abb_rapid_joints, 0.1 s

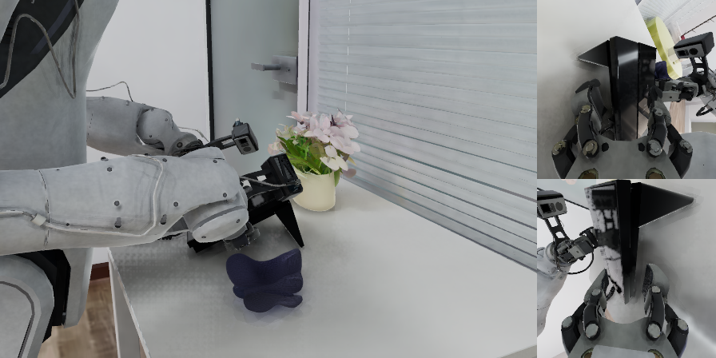R joints -109 -94 77 -109 -51 -9 51, 288 41 56, 44 76 -48, 21 -61 -77, 56. L joints 98 -67 -84 -94 24 -38 -43, 337 128 69, 42 -85 -33, -49 -52 70, 68. Camera 9 -720 379, 39 87 -29, 91 -41 0
T_ROB_R: MoveAbsJ [-108.9,-93.9,77.0,-109.5,-50.8,-9.2,51.1], vmax, fine, tool0;
T_ROB_R: g_MoveTo 56.0;
T_ROB_L: MoveAbsJ [98.1,-67.0,-84.3,-93.6,23.6,-38.3,-42.6], vmax, fine, tool0;
T_ROB_L: g_MoveTo 68.1;

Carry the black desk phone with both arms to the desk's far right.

T_ROB_R: MoveAbsJ [-106.8,-95.2,75.7,-106.4,-52.3,-8.9,49.8], vmax, fine, tool0;
T_ROB_R: g_MoveTo 49.4;
T_ROB_L: MoveAbsJ [96.6,-69.0,-82.7,-92.0,25.6,-38.0,-41.7], vmax, fine, tool0;
T_ROB_L: g_MoveTo 61.1;
